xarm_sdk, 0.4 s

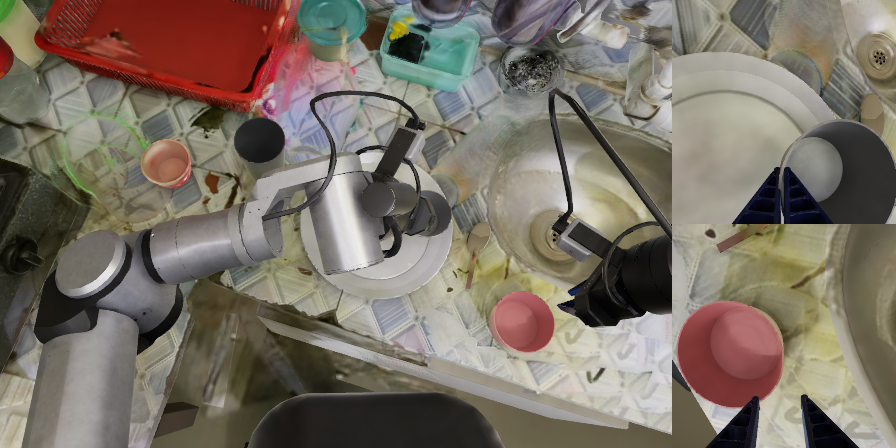R 269 -365 105, 5 24 -97, 70 -70 -14, 29. L 419 -134 106, 36 -43 -83, -47 -85 24, 4. Camera 156 6 859, 30 -3 -95, -2 -100 3
right.set_servo_cartesian([269.2, -364.5, 105.3, -171.6, -11.7, 43.1])
right.set_gripper_position(236)
left.set_servo_cartesian([419.0, -133.7, 106.4, 164.1, -30.4, -21.1])
left.set_gripper_position(35)

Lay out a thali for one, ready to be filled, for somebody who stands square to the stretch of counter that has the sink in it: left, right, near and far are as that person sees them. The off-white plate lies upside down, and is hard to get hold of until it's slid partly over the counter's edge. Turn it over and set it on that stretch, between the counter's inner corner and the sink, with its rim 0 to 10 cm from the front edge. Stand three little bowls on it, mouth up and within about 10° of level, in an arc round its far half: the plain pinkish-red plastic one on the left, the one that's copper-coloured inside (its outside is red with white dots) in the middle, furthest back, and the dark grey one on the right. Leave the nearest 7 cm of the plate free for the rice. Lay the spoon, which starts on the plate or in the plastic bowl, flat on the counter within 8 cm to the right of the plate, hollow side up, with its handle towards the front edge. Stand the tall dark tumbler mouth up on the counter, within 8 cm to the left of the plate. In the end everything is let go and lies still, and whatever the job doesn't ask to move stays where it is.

right.set_servo_cartesian([272.4, -359.1, 76.5, -171.7, -11.7, 43.0])
right.set_gripper_position(243)
left.set_servo_cartesian([421.8, -135.2, 80.2, 164.2, -30.5, -21.1])
left.set_gripper_position(0)
